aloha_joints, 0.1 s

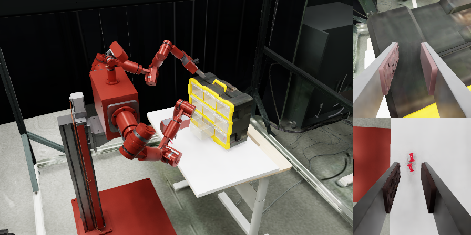R joints 138 -114 -108 -78 16 121 -54, 309 2 54, -1 31 -95, 100 5 1, 23. L joints -153 -98 137 -101 -15 114 -47, 571 176 329, 69 -11 -71, -15 -99 1, 24. Camera -252 -1455 1263, 31 77 -56, 93 -37 0
[-2.678, -1.703, 2.385, -1.757, -0.258, 1.993, -0.827, 0.26, 2.407, -1.996, -1.880, -1.366, 0.281, 2.112, -0.939, 0.25]

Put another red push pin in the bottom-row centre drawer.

[-2.692, -1.708, 2.375, -1.741, -0.267, 1.991, -0.823, 0.25, 2.400, -1.998, -1.901, -1.347, 0.286, 2.078, -0.931, 0.24]
